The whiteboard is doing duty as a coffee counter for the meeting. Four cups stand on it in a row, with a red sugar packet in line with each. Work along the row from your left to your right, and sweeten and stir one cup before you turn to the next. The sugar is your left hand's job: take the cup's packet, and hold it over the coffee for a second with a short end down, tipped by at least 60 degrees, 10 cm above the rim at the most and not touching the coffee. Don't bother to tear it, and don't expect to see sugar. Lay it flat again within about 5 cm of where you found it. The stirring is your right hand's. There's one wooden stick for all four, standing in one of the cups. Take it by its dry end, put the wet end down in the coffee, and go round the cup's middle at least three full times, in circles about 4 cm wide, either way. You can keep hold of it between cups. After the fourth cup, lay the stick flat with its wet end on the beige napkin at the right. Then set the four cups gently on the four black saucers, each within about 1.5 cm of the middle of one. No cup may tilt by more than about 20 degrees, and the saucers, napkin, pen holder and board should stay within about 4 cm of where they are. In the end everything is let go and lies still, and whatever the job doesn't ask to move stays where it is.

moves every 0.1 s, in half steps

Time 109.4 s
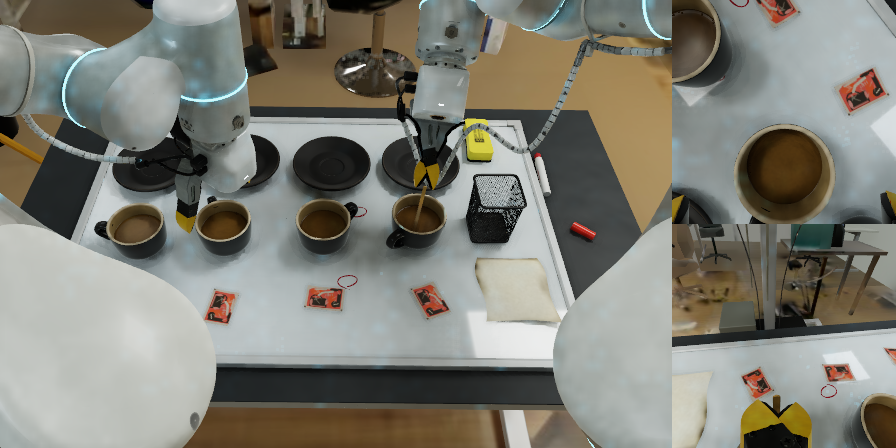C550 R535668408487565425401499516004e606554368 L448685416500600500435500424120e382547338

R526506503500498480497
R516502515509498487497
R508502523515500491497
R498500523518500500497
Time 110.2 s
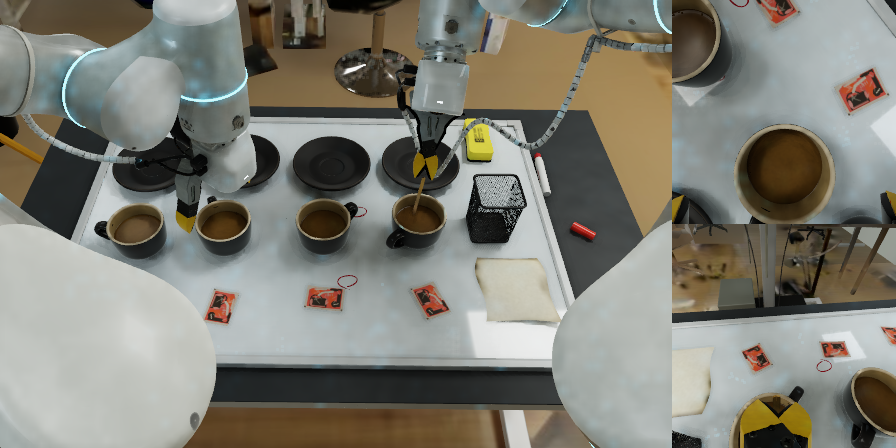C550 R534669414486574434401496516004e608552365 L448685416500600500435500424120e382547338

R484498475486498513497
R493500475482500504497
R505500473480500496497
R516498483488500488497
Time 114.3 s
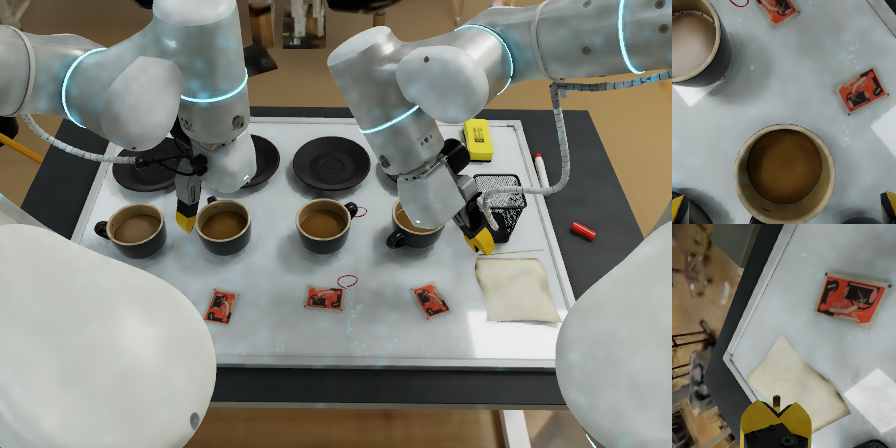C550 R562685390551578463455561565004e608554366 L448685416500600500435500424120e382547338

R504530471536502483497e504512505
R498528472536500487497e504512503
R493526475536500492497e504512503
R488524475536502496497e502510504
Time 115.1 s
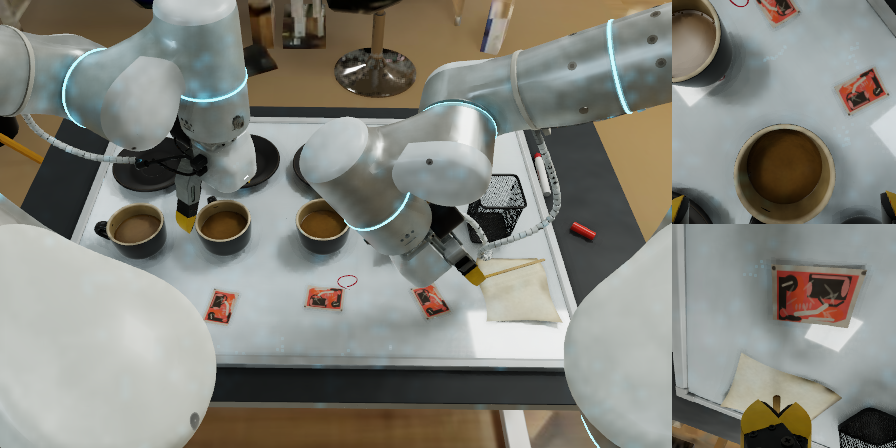C550 R559693385556583503467519592004e609558368 L448685416500600500435500424120e382547338

R482512480523500507497e502508504
R480512481519500509497e501506502
R483510482515500508497e501506502
R486508484511500506497e501506502
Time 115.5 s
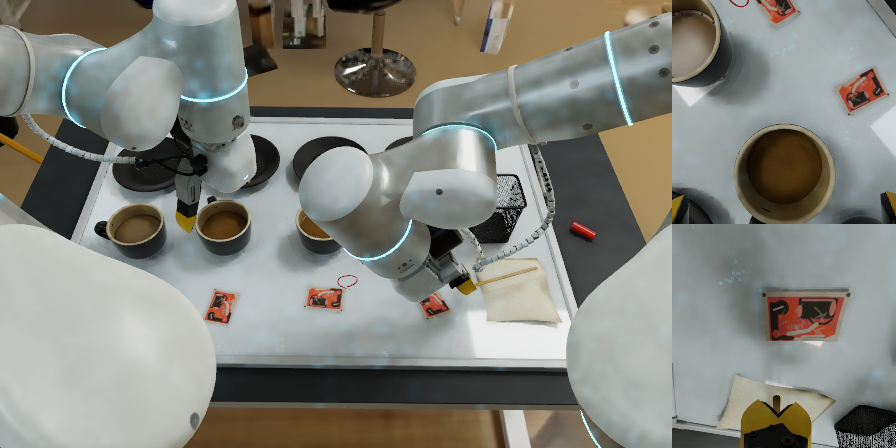C550 R556695383551585514468503595004e610559368 L448685416500600500435500424120e382547338

R490506487508500503497e499506503
R493504490504498503497e499504503
R497502495e500502500
R500502496
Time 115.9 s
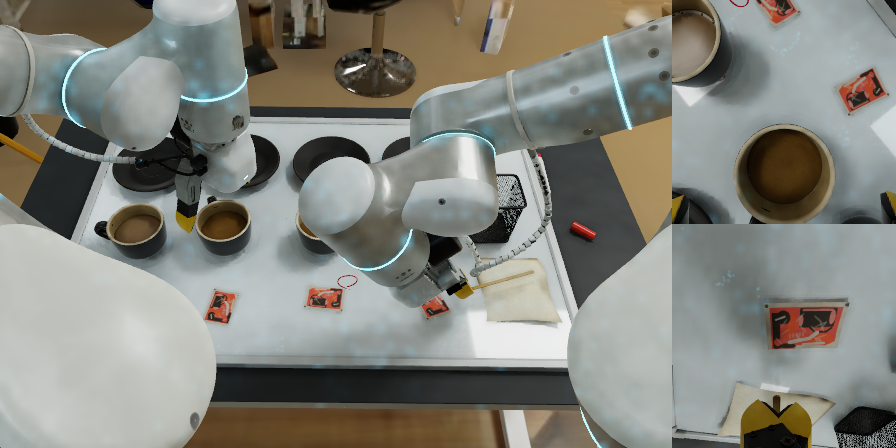C550 R555696382550585517468500595004e610559368 L448685416500600500435500424120e382547338

hold
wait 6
R500512500
R500524500
R503530501
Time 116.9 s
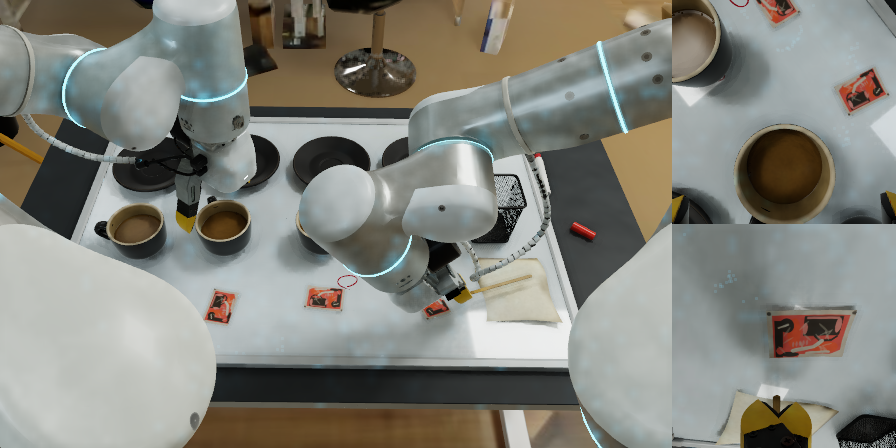C550 R554699381549585517467500594004e609560369 L448685416500600500435500424120e382547338

R504522503
R504514503
R502510504
R502506504502500499525
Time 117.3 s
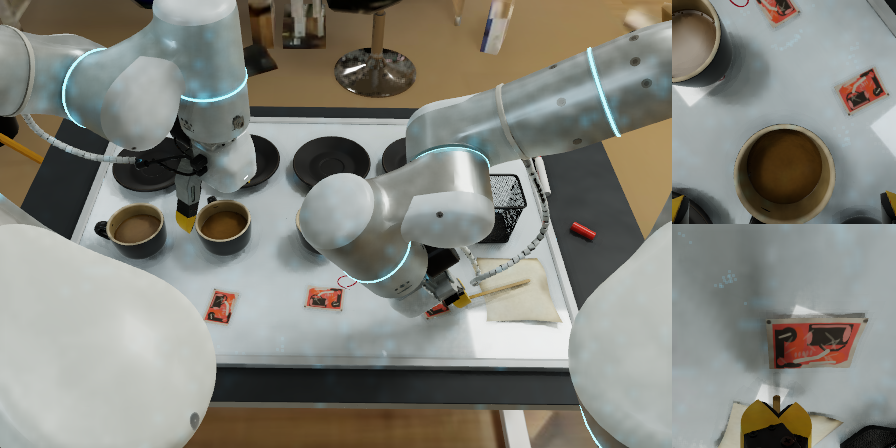C550 R554702381550585517467500594008e607561371 L448685416500600500435500424120e382547338

R502502504502500499525
R501500502500500500517
hold
hold
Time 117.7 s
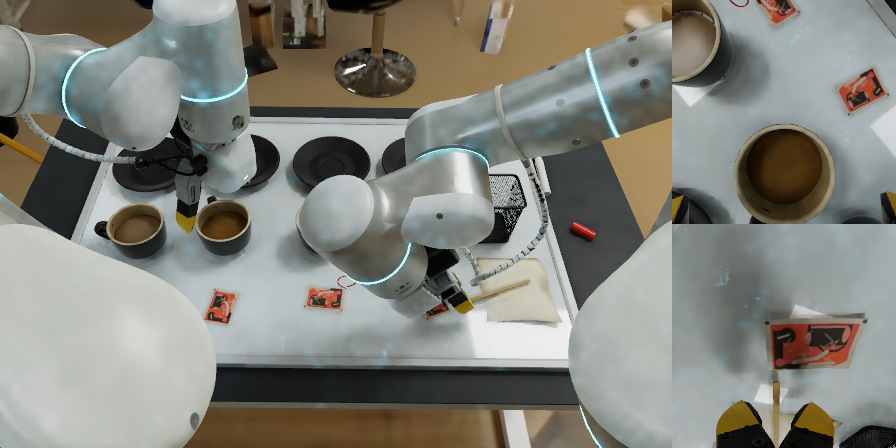C550 R554702382550585518467500594028e607561371 L448685416500600500435500424120e382547338

hold
hold
R503488501500500500540
R502476499500500500540
R497468499500500500540
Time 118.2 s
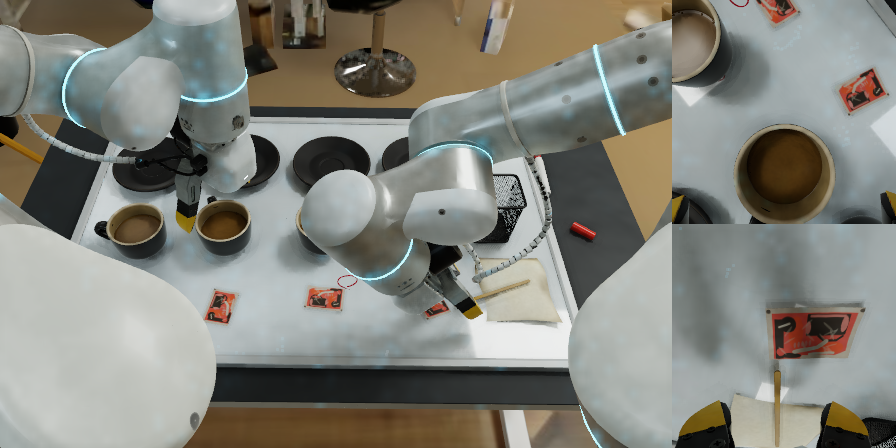C550 R555699382550585517467500595067e608560369 L448685416500600500435500424120e382547338

R494468501500500500540
R494468501501500502540
R496468500501500502532
R497468499501500502516
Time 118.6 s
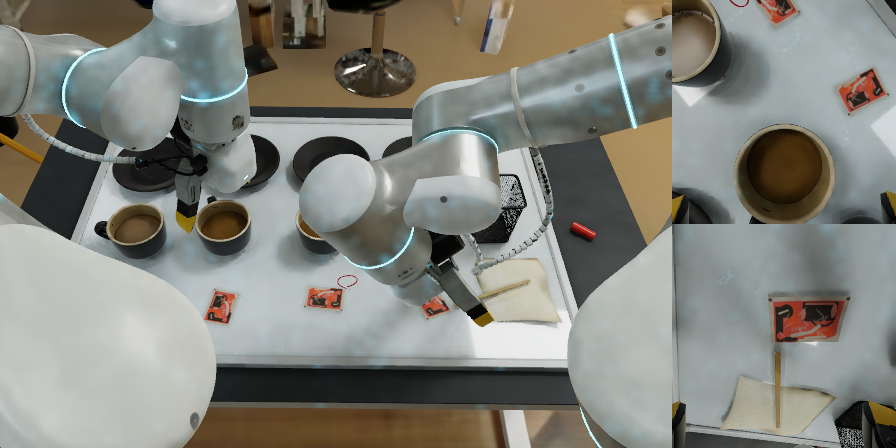C550 R555693382550585517468500595118e611558367 L448685416500600500435500424120e382547338

R496468502501500502505
R496468502
R496468502
R496466500
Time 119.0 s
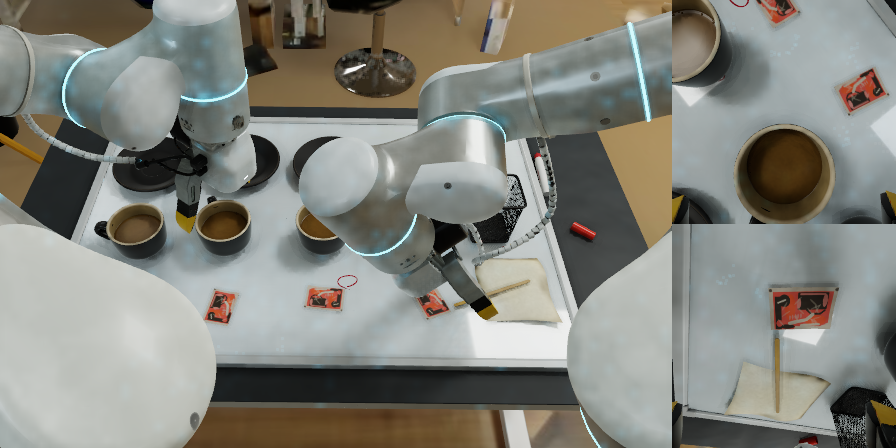C550 R555687382550585517468500595120e614556363 L448685416500600500435500424120e382547338

R496468500
R496480500
R496492502
hold
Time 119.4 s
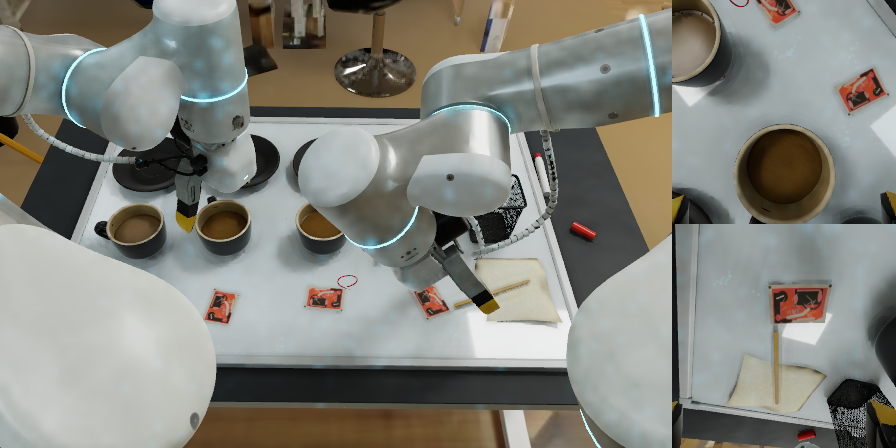C550 R555684382550585517468500595120e616556362 L448685416500600500435500424120e382547338

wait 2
R486500513498502505500e506508499
R459504550492510521500e532534489
R434506604487520544500e562568477
R437502649487528557500e579594467
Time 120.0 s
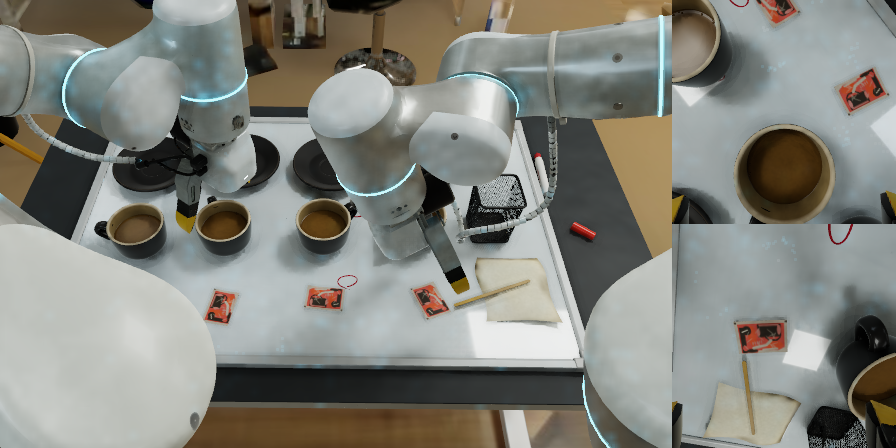C550 R542685394530595508472501596120e623564359 L448685416500600500435500424120e382547338

R461502666488532559500e575606462
R489506651491530551500e558600468
R512510605495524531500e535568477
R520510546498514510500e515528489
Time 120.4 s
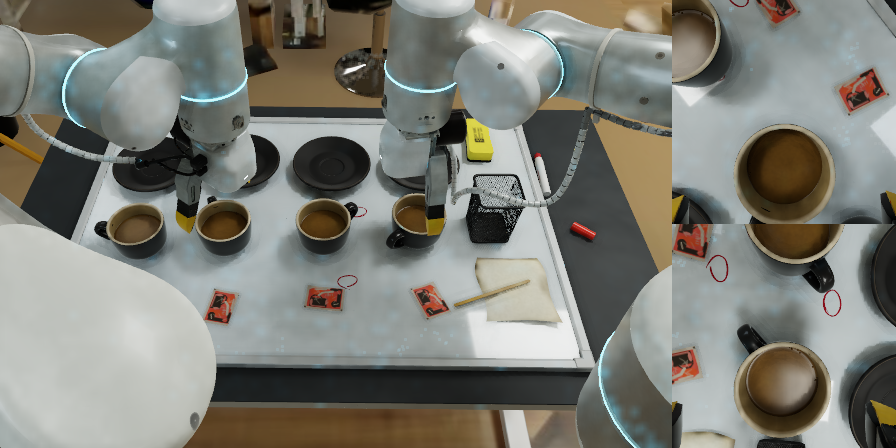C550 R538684418501600500487500599120e633581354 L448685416500600500435500424120e382547338

R510506511
hold
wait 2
R498514501 L502512499
R496524500 L504524498
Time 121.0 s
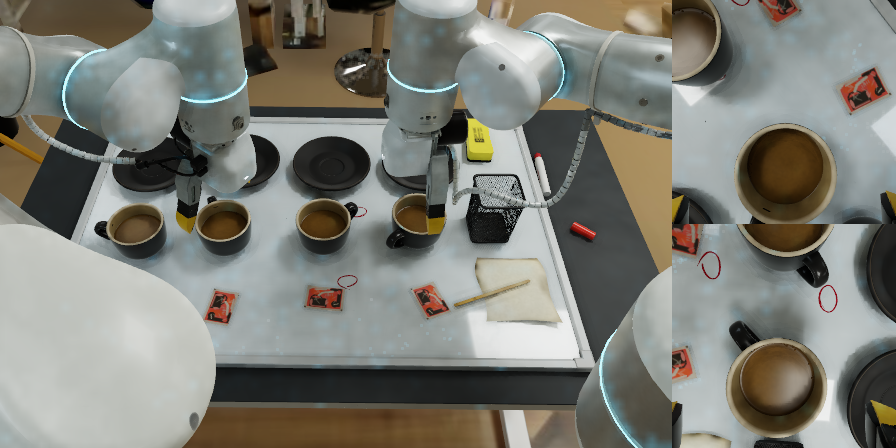C550 R538686419500600500488500599120e633582354 L448686416500600500435500424120e382547338

R497532499 L505532496
R497532499 L504534494
R497532499 L505534496
R496532500 L505534496
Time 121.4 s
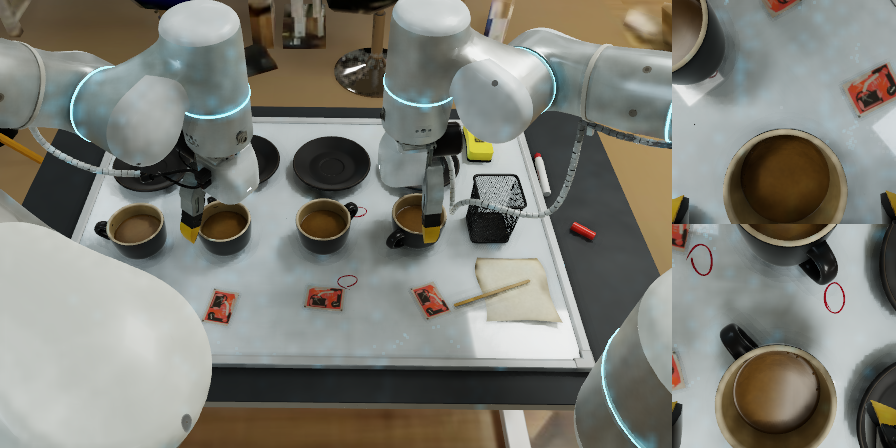C550 R537692419500600500488500599120e632584356 L449692415500600500435500424120e383550341

R498530501 L505530496
R500520500 L503522496
R502512499 L501514497
R500506500501500502460 L500506500500500500460
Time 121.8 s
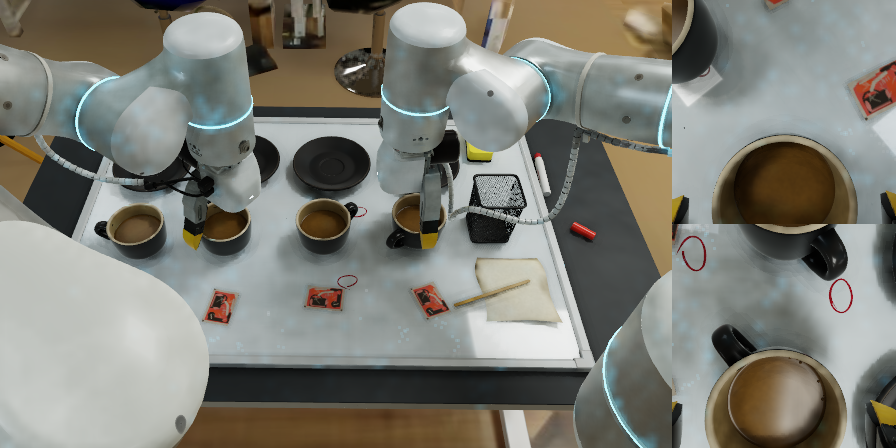C550 R537695419500600500488500599113e632586357 L449695415500600500435500424113e383552343

R500504500501500502460 L500504500500500500460
R503502501500500500460 L503502501500500500460
R502500499500500500460 L502502499500500500460
R502500499500500500460 L502502499500502500460
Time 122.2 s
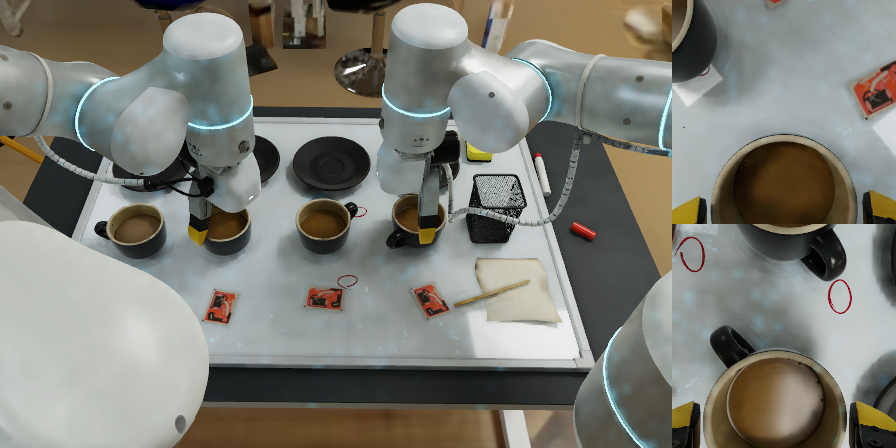C550 R537696419500600500488500599097e632586357 L449695415500600500435500424097e383552343

R502500499500500500460 L502502499500502500460
R500488500 L502490499
R500476500 L502478499
R496466502 L503468501
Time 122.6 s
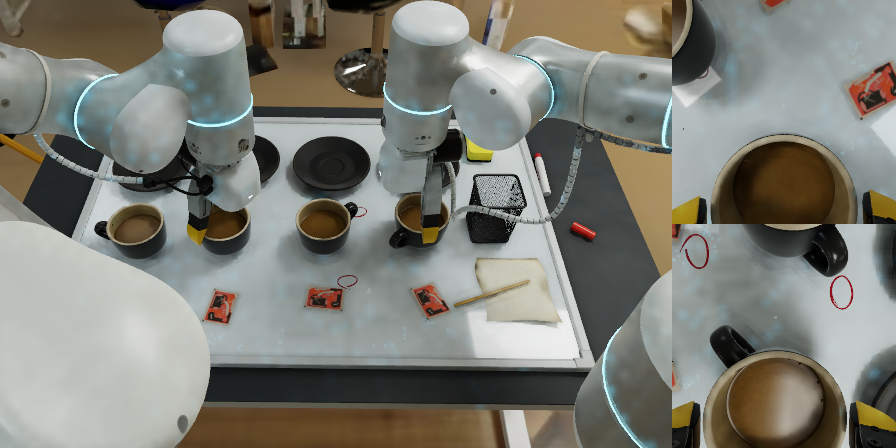C550 R538694419501600500488500599097e632585356 L449694415500600499434499425097e383551342

R493462503 L502464504
R493462503 L502464504
R493462503 L502464504
R493462503 L504464503
